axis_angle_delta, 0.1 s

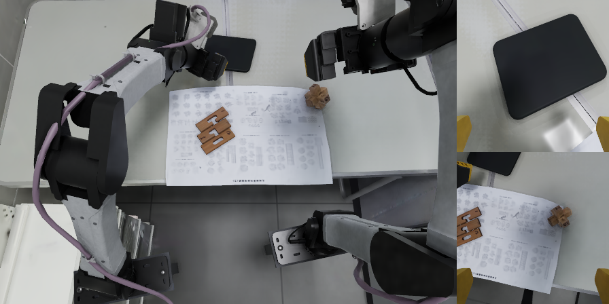R 270 -255 301, 46 3 -89, 3 -100 -2, 94. L 498 -43 78, 50 -49 -72, -68 -73 2, 94. Camera 5 1 696, 33 -9 -94, -19 -98 2

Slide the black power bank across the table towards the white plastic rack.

left position: 3.0 -4.9 -2.0; rotation: -0.23 -0.34 -0.91 9.4
